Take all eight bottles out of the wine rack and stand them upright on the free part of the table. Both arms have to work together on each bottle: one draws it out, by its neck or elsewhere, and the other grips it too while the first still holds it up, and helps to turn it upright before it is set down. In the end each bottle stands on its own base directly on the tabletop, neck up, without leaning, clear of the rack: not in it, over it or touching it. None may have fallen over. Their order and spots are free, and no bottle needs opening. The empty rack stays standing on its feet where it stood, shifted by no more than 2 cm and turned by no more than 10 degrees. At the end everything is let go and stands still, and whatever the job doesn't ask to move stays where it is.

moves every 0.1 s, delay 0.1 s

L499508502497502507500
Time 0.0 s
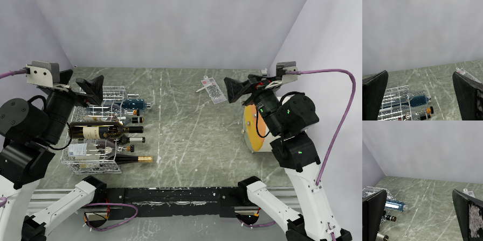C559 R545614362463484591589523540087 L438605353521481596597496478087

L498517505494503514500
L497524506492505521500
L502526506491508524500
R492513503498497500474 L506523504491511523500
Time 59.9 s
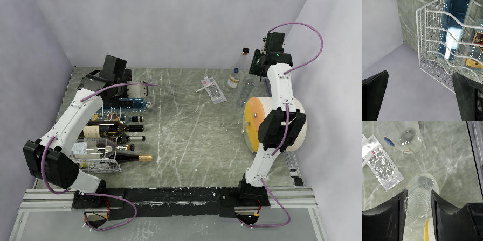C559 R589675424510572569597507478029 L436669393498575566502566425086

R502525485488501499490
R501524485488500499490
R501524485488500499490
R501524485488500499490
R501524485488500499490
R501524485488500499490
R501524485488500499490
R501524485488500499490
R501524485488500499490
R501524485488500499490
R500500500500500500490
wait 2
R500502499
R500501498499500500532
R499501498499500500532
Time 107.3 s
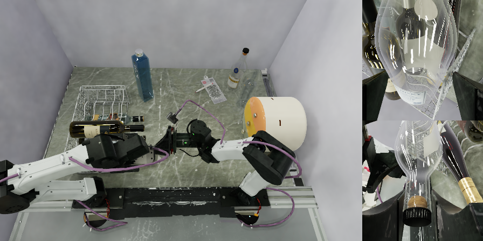C559 R475692336400506503506574567030 L445692335502585553504553415087

R502482504506502506490 L501527513500502502500
R500500500500500500490 L500500500500500500500
L500500500
L500496496
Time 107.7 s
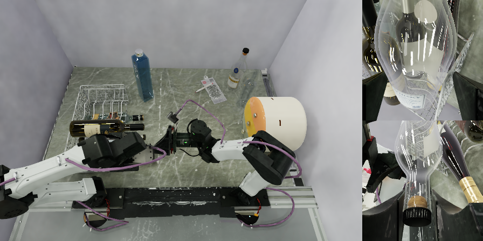C559 R475692337400505504507574567030 L445692336505584553505553415087

L499496497
L503494500501502501500
L505495504501504503500
L503500505501504503500
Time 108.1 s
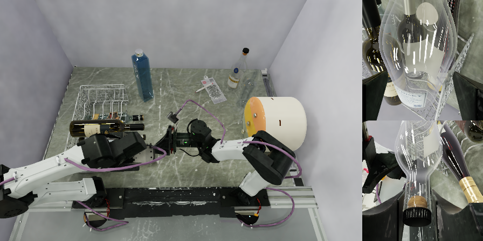C559 R475692337400505504507574567030 L446691336507584554505554416087

L503504506501504503500
L502505505501503502500
L500508505
L498512504500501503500
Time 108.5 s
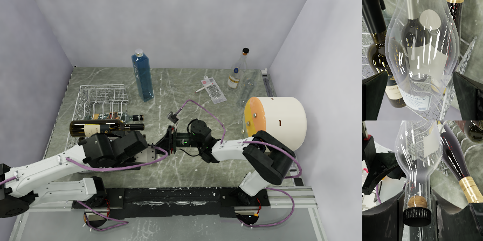C559 R475692337400505504507574567030 L448691337508584554502554416087

L498514505500500503500
L498516505500500503500
L498515505500500503500
L498513504
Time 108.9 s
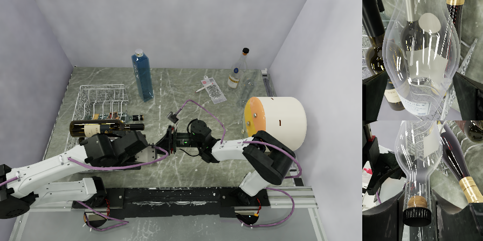C559 R475692337400505504507574567030 L448693338508584554502554416087

L497510503
L497508502
L497508501
L497508501
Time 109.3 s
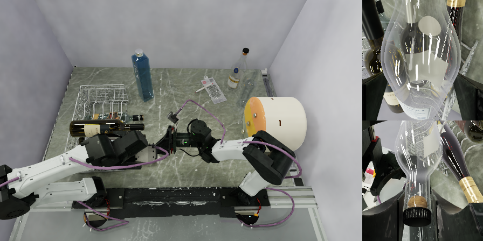C559 R475692337400505504507574567030 L448694339508584554502554416087

L497508501
L497507501
L497507501
L496506501
L495506500499500503500
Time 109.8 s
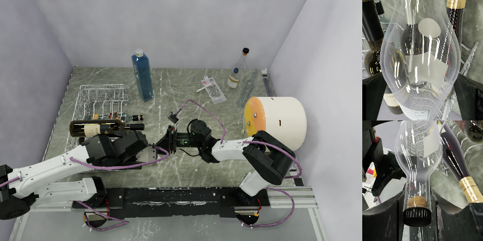C559 R475692337400505504507574567030 L449694339509583555502555416087

L495506500499500503500
L495506500499500503500
L496505500500500503500
L496505500500500503500
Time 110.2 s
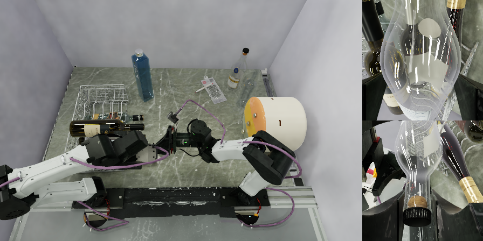C559 R475692337400505504507574567030 L449694339509583554501555416087

L495505500500500503500
L495505500500500503500
L496505500500500503500
L495505499499499504500
L495505499499499504500
L495505499500499503460
L495504499500500503460
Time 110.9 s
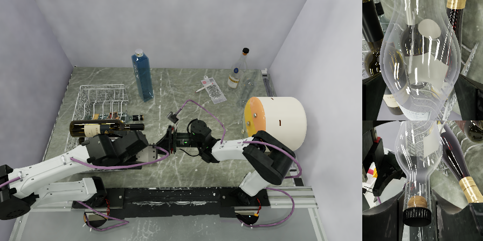C559 R475692337400505504507573567030 L449695339509584554501554416081

L495503501501499503460
L495504501500499503460
L495504501500499504460
L495503501501499503490
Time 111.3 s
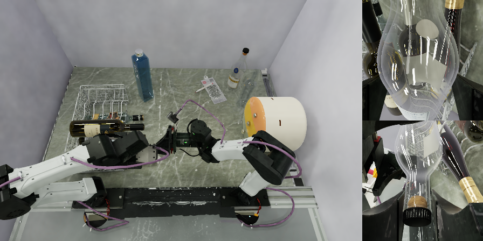C559 R475691337400505504507573567030 L449695339509584554501554416081

L495503501501499503490
R508498500499500499490 L505491502503499501490
R515497499498500498490 L514480504505499499490
R518496499498500497490 L518475505506499498490
R527488502499502495490 L526462512510497493490
R532482506500503492490 L532453517514495488490
R531482507500503490490 L531451520515494484490
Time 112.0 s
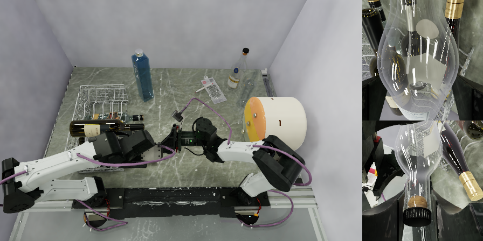C559 R482687337400507505509573567030 L456691339510584554501554416081

R527485508499503490490 L528452521516492482490
R520491509498503489490 L522456521516490481490
R518496508497502489490 L520457521516489481490
R522491511499504488490 L524455523516487478490
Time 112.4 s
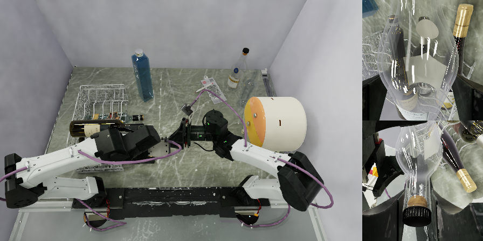C559 R489679339401511508513571569030 L463685341518580557505557418081

R526484514501505488490 L529452525516486474490
R524485513501505489490 L527452524516486474490
R524482515503506489490 L528453524515485471490
R524480515505505488490 L528454524514485469490
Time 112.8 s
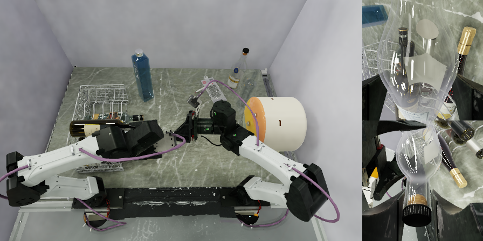C559 R496670343402518513521566572030 L471680344527574561517559421081

R520485512504504490490 L524457522513485472490
R520480514507505490490 L525456523513485470490
R521477515510505490490 L527457523512485468490
R521471518513505490490 L529458524512484465490
